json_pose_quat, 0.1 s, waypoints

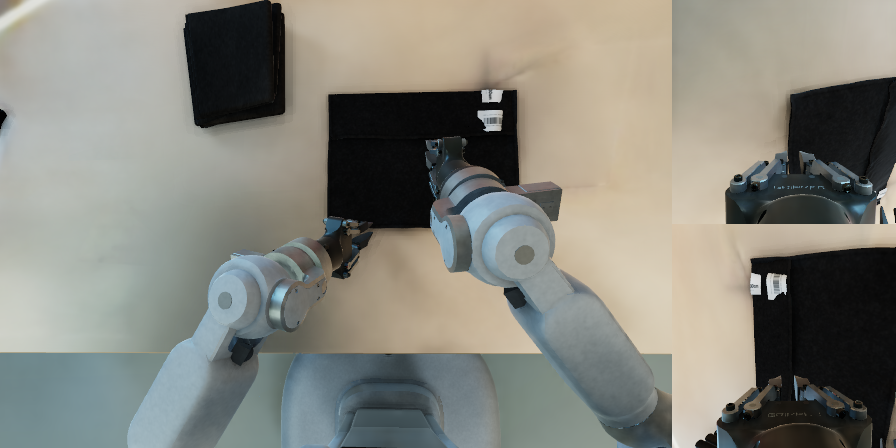R 489 -61 90, 51 16 -84, -85 1 -52, 15. L 373 37 26, 33 -41 -85, 93 -2 38, 15. Camera 302 14 875, 9 9 -99, -1 -100 -9
{"right": {"position": [0.489, -0.061, 0.090], "rotation": [0.245, -0.692, 0.666, -0.135], "gripper": 0.015}, "left": {"position": [0.373, 0.037, 0.026], "rotation": [0.277, 0.714, 0.643, -0.014], "gripper": 0.015}}

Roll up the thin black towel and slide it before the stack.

{"right": {"position": [0.498, -0.064, 0.076], "rotation": [0.241, -0.692, 0.668, -0.131], "gripper": 0.017}, "left": {"position": [0.370, 0.038, 0.030], "rotation": [0.275, 0.710, 0.649, -0.012], "gripper": 0.018}}
